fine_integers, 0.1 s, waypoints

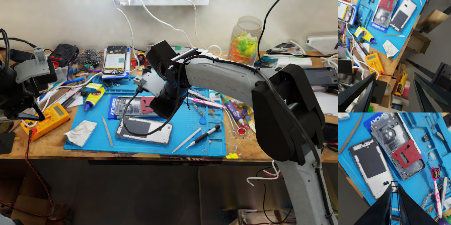R 390 17 63, 22 27 -94, 85 -53 5, 13. L 312 309 193, 13 -32 -94, -91 -40 1, 77. Camera -123 -5 703, 62 0 -78, 0 -100 -1
39040,1696,6323,-25981,-14467,-4889,1340,31227,30917,19339,24411,-15877,4178,7731

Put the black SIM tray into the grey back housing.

41220,6145,7369,-25899,-12985,-6448,0,31247,30907,19405,24395,-15911,4172,7762
